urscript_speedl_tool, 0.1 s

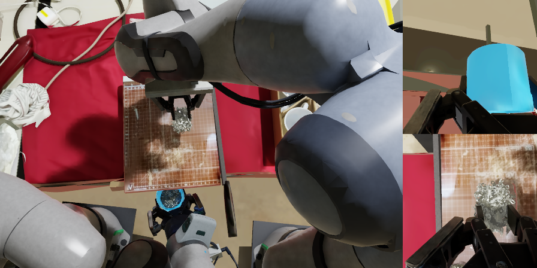R -50 780 313, 5 92 -39, -100 2 -9, 35. L -83 918 127, -27 66 70, -93 0 -36, 72. Camera 907, 0 95 32, 100 0 0

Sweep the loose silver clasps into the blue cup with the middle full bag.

speedl(in_tool([-0.045, -0.003, 0.019, 0.00, 0.00, 0.00]), a=5) # right
rq_move(255) # right
speedl(in_tool([0.000, 0.000, 0.000, 0.00, 0.00, 0.00]), a=5) # left
rq_move(164) # left
